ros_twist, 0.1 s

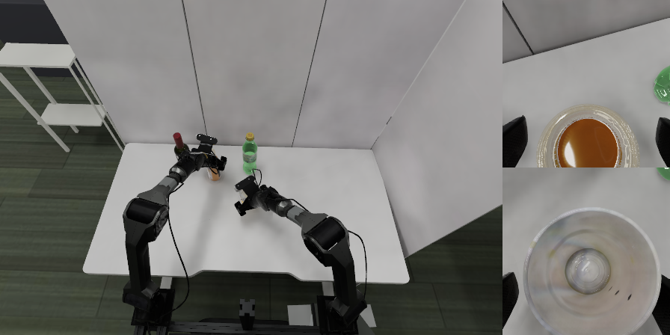R 383 9 59, 38 32 -87, 64 -76 0, 98. L 529 163 129, 60 -18 -78, -28 -96 0, 98. Camera -112 -16 1055, 55 2 -84, 5 -100 1

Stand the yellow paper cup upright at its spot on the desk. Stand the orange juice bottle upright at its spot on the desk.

right_twist: {linear: {x: -0.038, y: -0.032, z: 0.059}, angular: {x: 0.00, y: 0.00, z: 0.00}}
right_gripper: {position: 0.099}
left_twist: {linear: {x: -0.066, y: 0.021, z: 0.067}, angular: {x: 0.00, y: 0.00, z: 0.00}}
left_gripper: {position: 0.099}
